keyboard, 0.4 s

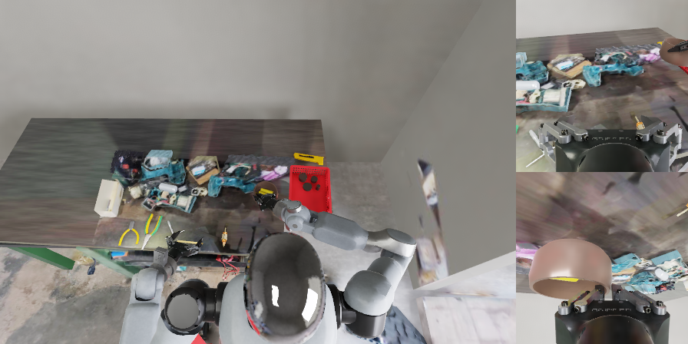R -31 1137 584, -57 57 59, -77 -12 -63, 11. L -295 1127 401, 25 57 78, 96 -2 -29, 102. Camera 1313, -1 85 53, 100 1 0

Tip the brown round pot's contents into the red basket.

R> d79 r12 w27 k5 e20 j14 x11
